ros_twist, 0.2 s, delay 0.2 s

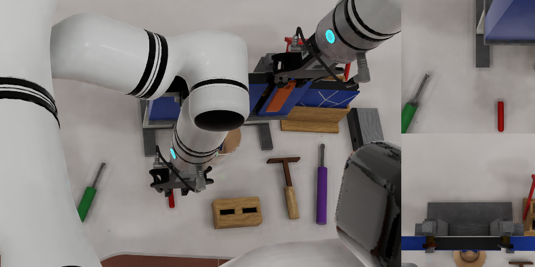R 319 -52 279, 19 1 -98, 5 -100 0, 18. L 232 79 91, 1 0 -100, 4 -100 0, 18. Camera -2 201 860, 38 -20 -90, -8 -98 18

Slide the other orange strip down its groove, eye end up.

right_twist: {linear: {x: 0.015, y: -0.002, z: 0.029}, angular: {x: 0.00, y: 0.00, z: 0.00}}
right_gripper: {position: 0.000}
left_twist: {linear: {x: -0.020, y: -0.007, z: -0.032}, angular: {x: 0.00, y: 0.00, z: 0.00}}
left_gripper: {position: 0.018}
